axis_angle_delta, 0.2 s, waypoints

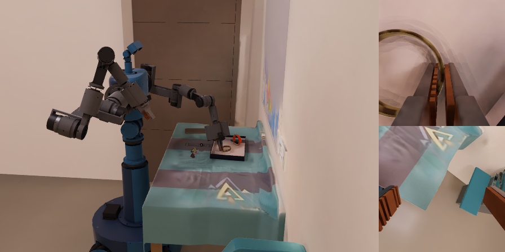R 217 -487 382, 57 0 -82, 48 -81 33, 68. L 517 22 25, 24 -26 -94, -86 -50 -8, 5. Camera 517 -1776 818, -10 93 -34, 99 10 0

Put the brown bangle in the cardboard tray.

right position: 0.0 0.0 0.0
left position: 0.0 0.0 0.0; rotation: -0.13 0.05 0.99 0.5; gripper: 4.0
